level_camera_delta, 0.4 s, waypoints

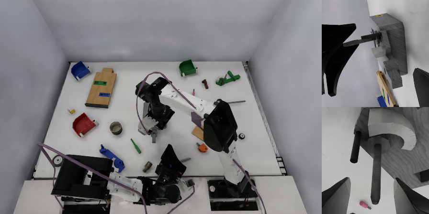R 24 750 414, 5 100 0, -82 4 57, 44. L 38 758 241, 43 24 87, -17 97 -18, 92. Camera 852, 1 85 53, 100 -1 0

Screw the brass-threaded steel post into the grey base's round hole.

R497495500500487503501 L500500500500500500501
